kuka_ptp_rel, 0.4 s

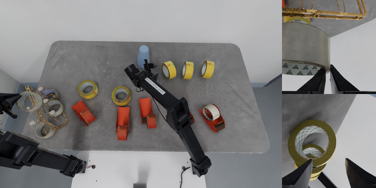R joints 37 142 127 -53 63 -61, 520 -96 123, 67 -60 -44, 67 22 71, 45. L joints 64 103 104 -89 57 -78, 280 533 270, 75 -34 -56, 53 82 21, 5. Camera 0 1 907, 42 -1 -91, 1 -100 1

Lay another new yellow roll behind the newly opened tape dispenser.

R: PTP_REL {A1 -2.87, A2 3.14, A3 0.96, A4 7.25, A5 1.52, A6 -10.84}
R: GRIP(44.6)
L: PTP_REL {A1 1.78, A2 5.23, A3 6.14, A4 0.43, A5 -4.32, A6 -9.66}
L: GRIP(0.0)
